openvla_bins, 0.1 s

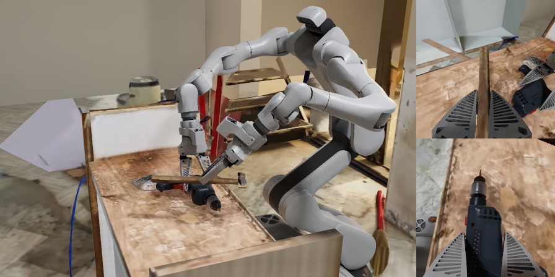R -37 170 1777, 13 99 3, -93 13 -34, 83. L -10 126 1576, -69 65 33, 12 -34 93, 26. Camera 828, 0 -94 -34

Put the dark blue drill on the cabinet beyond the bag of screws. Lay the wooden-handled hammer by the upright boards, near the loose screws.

128 128 128 128 128 128 89 128 128 128 128 128 128 0
